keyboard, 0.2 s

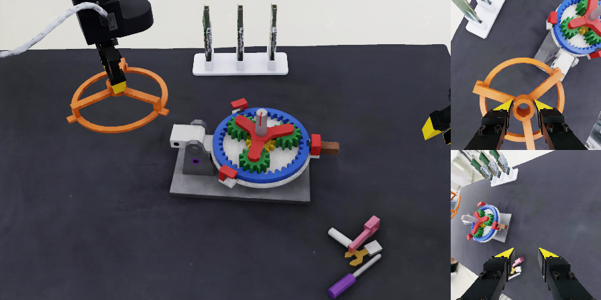R 318 517 476, -42 89 19, 91 40 12, 39. L -216 516 625, 0 100 -1, 41 -1 -91, 34. Camera 686, -2 75 66, 100 3 0

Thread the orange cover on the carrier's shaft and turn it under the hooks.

L> d30 r34 s10 q5 x34
